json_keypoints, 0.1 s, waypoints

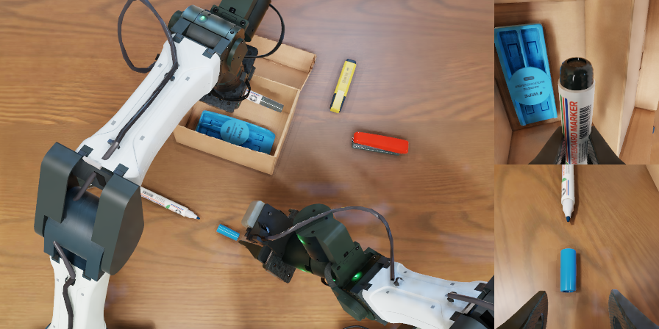R 193 -11 55, 38 70 -61, 88 -47 2, 39. L 417 18 150, 25 -11 -96, 88 -40 27, 14. Camera 22 23 914, 32 -3 -95, -3 -100 3
{"right": {"points": [147.1, -94.9, 127.4, 166.6, 2.6, 54.0, 219.0, -25.0, 55.2]}, "left": {"points": [387.0, 31.4, 265.2, 431.8, 11.5, 154.3, 401.6, 25.1, 145.0]}}

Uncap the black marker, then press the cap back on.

{"right": {"points": [139.4, -98.8, 120.2, 153.8, -2.2, 44.4, 207.1, -28.6, 44.3]}, "left": {"points": [392.5, 31.3, 264.2, 435.8, 22.0, 152.2, 418.3, 29.9, 146.6]}}
